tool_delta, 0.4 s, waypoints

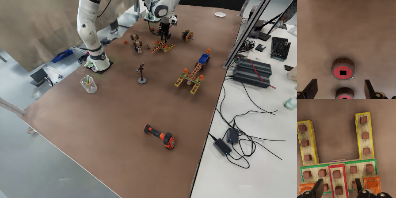R 141 679 1164, -2 100 2, 67 2 -74, 54. L 134 696 1469, -36 91 20, -50 0 -87, 75. Camera 765, -1 83 56, 100 2 0

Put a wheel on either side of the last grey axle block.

R464481476519494539499 L500500500500500500499
